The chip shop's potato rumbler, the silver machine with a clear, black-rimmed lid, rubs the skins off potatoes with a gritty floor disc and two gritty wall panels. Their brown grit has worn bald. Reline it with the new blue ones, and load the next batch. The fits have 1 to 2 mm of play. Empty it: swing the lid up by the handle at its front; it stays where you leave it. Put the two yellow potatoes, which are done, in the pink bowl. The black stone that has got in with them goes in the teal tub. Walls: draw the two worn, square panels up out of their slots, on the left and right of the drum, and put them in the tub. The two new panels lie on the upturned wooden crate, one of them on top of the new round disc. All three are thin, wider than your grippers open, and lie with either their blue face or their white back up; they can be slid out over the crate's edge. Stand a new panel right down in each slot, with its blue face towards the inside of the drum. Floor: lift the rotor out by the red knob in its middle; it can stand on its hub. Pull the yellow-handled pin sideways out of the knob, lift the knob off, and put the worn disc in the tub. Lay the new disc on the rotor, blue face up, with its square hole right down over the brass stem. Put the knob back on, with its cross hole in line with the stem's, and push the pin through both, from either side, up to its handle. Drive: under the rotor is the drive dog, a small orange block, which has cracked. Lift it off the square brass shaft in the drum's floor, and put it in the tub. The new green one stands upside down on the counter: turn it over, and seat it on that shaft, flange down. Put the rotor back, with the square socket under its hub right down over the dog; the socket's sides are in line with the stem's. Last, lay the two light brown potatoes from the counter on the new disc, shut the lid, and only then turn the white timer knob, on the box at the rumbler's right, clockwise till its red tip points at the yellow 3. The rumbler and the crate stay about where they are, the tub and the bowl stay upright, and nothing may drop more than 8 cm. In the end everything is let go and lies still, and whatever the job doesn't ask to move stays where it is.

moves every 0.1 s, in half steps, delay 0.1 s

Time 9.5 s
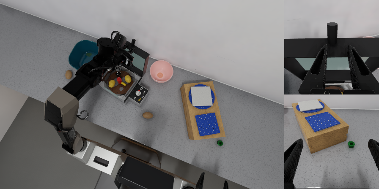C576 R583680201535511593594501465100 L489656346551546572581501442031

L467518447490514513531
L472520458490510513518
L477528466489514515500
L481546465486522519500
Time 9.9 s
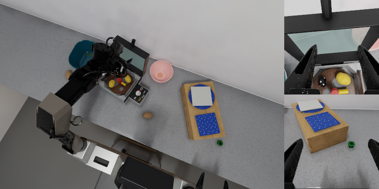C576 R583680201535511593594501465100 L485660337554555563574504433062

L482538477488512514500
L484542483486512514500
L488554477484522520500
L486570476480524524500
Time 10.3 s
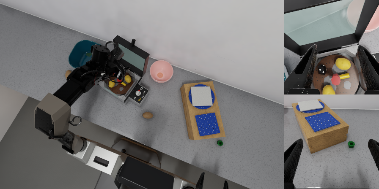C576 R583680201535511593594501465100 L482669331555567550564505423062

L485570480480524524500
L490546491486514514500
L491540493489510511500
L490538487490514513500
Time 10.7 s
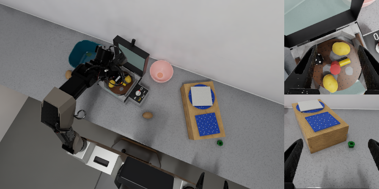C576 R583680201535511593594501465100 L481680327551578536553504415062

L490536487489514511500
L492530492490512508500
L491526495492508508500
L494522496494506507500
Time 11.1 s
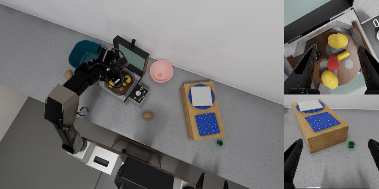C576 R583680201535511593594501465100 L479685324549583527545502411062

L494518496496506506500
L494514496495506504500
L496514495495506504500
L495514498495506504500
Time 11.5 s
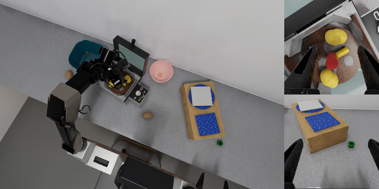C576 R583680201535511593594501465100 L479688323547586522542501409062

L495512498497504503500
L496508502
L496502502
hold
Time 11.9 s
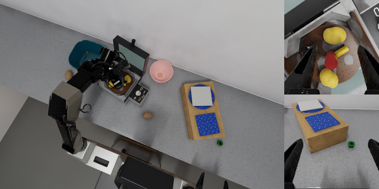C576 R583680201535511593594501465100 L479690322546586521540500408062

hold
hold
hold
hold
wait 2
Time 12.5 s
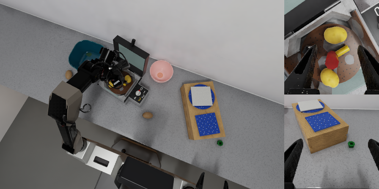C576 R583680201535511593594501465100 L478690323546586521540501408062

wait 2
L508528503
L513554505
L515566505
L517564504
L521554504
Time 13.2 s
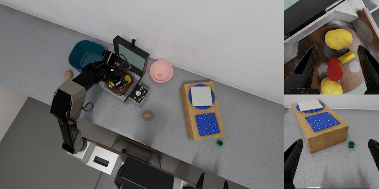C576 R583680201535511593594501465100 L480700325546586521540501408062

L520550502
L515530500
L507514497
L506502498498500501474
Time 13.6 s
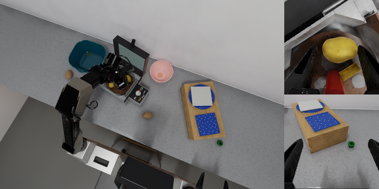C576 R583680201535511593594501465100 L482707325545587520540500408062

L504498500500500500474
L504498500500500500485
L504496500502500499490
L504496500502500499490
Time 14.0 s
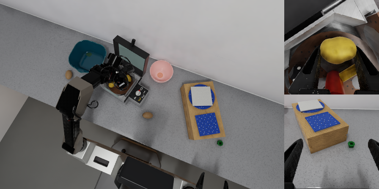C576 R583680201535511593594501465100 L482707325545587520540500408047

L502498499500500500490
L499480498
L497458499
L496438500
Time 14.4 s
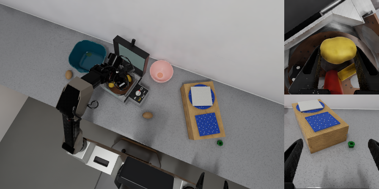C576 R583680201535511593594501465100 L482704325545588518540499408047

L494428502
L496438502
L496450502
L496474502
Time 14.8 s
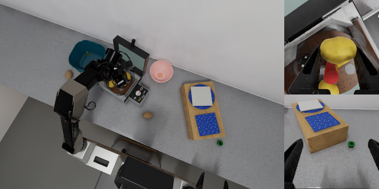C576 R583680201535511593594501465100 L482693324545587519540500408047

L497490503
L496498502
L496500502
L496500502
L496500502
hold
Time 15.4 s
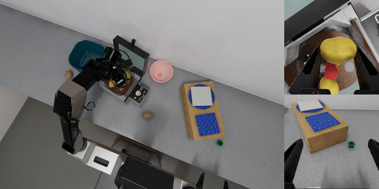C576 R583680201535511593594501465100 L482692324545587520540500408047

hold
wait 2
L526486494504490498490
L552474485508478494490
L549476482508488494490
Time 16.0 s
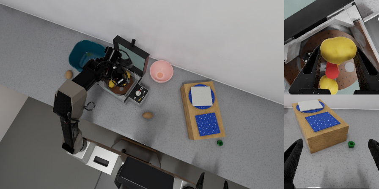C576 R583680201535511593594501465100 L485690325544586526549501413046

L554476473508490494490
L560476477510478492490
L562478472510484492490
L568482470511484491490
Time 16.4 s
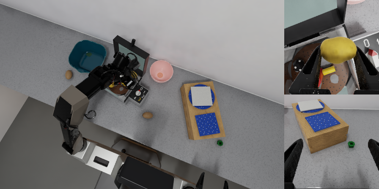C576 R583680201535511593594501465100 L494686322543582537560504420046

L574488475514476488490
L559496475509488490490
L560508482509492490490
L566516498514482486490
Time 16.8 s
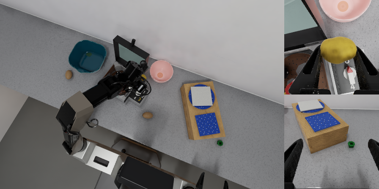C576 R583680201535511593594501465100 L505683320543575550571506430046

L557518496511488489490
L556534500505492491490
L556536520509488490490
L564542529511488489490
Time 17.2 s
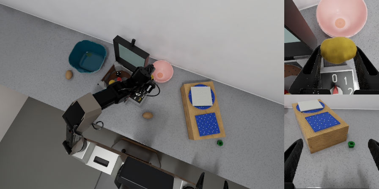C576 R583680201535511593594501465100 L515686323543566561579505439046

L545536514504494494490
L541538520504496494490
L544540534507494491490
L553542543508492488490
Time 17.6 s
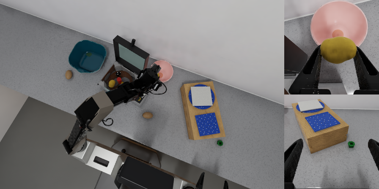C576 R583680201535511593594501465100 L524691329545560567582503442046

L535538527504496494490
L531550528501498497490
L534548540503496497490
L540548550506496493490
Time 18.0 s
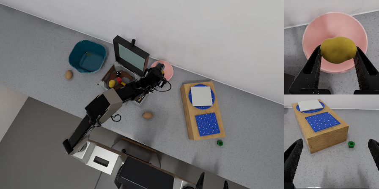C576 R583680201535511593594501465100 L531697335546555569583501444046

L534562546503496497490
L526582541
L517566525
L512562519
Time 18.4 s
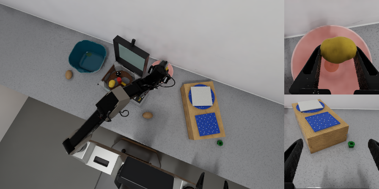C576 R583680201535511593594501465100 L537706343546553571584501446046

L513560521
L509540516500500500514
L501524508500500500512
L500510500500500500508
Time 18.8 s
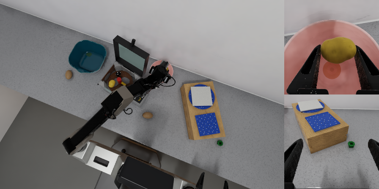C576 R583680201535511593594501465100 L539713346545554571584501446057

hold
hold
hold
L493474488
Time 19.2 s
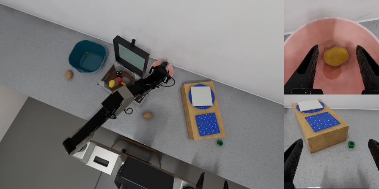C576 R583680201535511593594501465100 L539714346545554571584501446057

L486450476
L484432472
L487424475
L497450482
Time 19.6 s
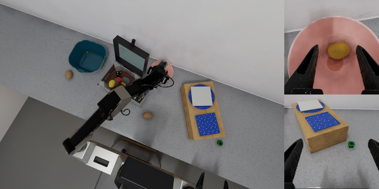C576 R583680201535511593594501465100 L535706342545554571584501446057

L501474491
L502492495
L500506496
L502506495
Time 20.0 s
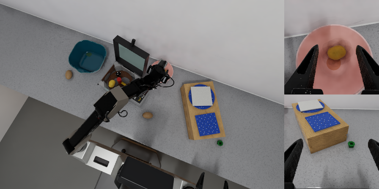C576 R583680201535511593594501465100 L535701342546552572584501446057

L503504497
L503502497
hold
hold
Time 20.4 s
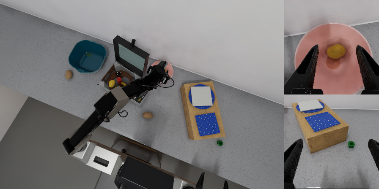C576 R583680201535511593594501465100 L535702341546553572584501446057

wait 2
L481488480495498504492
L462476460489494509492
L473474466492496506500
L475452467496498502500
L462456460492496506500
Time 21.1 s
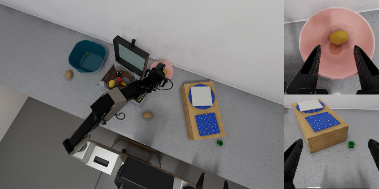C576 R583680201535511593594501465100 L529701335540560569586502449050

L453460450489496511500
L453450450490496508500
L451450451488496507500
L448452454489496509500
